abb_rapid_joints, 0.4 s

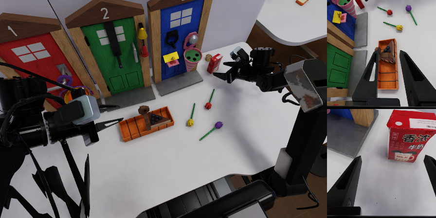R joints -13 123 -57 -30 34 -20, 494 -349 61, 79 38 -49, 43 -90 0, 76. L joints -18 100 -104 51 -50 61, 291 107 293, 18 -86 -48, -94 -2 -33, 28. Camera 66 70 677, 46 -16 -88, -34 -94 0
T_ROB_R: MoveAbsJ [-13.2,123.3,-56.8,-30.3,33.8,-20.4], vmax, fine, tool0;
T_ROB_R: g_MoveTo 75.8;
T_ROB_L: MoveAbsJ [-17.5,99.8,-103.8,51.2,-50.0,61.5], vmax, fine, tool0;
T_ROB_L: g_MoveTo 27.8;

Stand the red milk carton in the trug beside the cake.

T_ROB_R: MoveAbsJ [-15.0,126.3,-58.6,-31.8,32.7,-19.6], vmax, fine, tool0;
T_ROB_L: MoveAbsJ [-17.5,99.6,-103.8,51.2,-50.0,61.5], vmax, fine, tool0;
T_ROB_L: g_MoveTo 27.5;
